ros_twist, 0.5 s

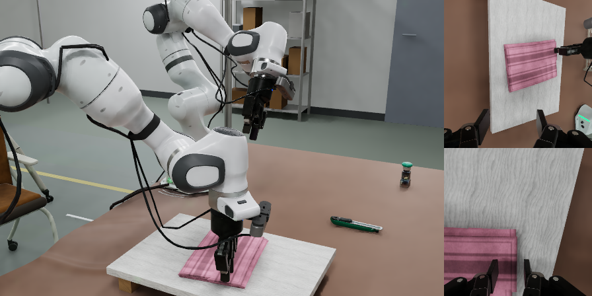R 442 -120 109, -1 1 -100, 21 -98 -1, 37. L 338 242 345, 1 -54 -84, 1 -84 54, 62. Camera 899 -1049 757, -43 85 -31, 89 45 0

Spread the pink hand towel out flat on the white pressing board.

right_twist: {linear: {x: 0.000, y: 0.000, z: -0.006}, angular: {x: -0.01, y: -0.01, z: -0.02}}
right_gripper: {position: 0.000}
left_twist: {linear: {x: 0.000, y: 0.000, z: 0.000}, angular: {x: 0.00, y: 0.00, z: 0.00}}
left_gripper: {position: 0.061}
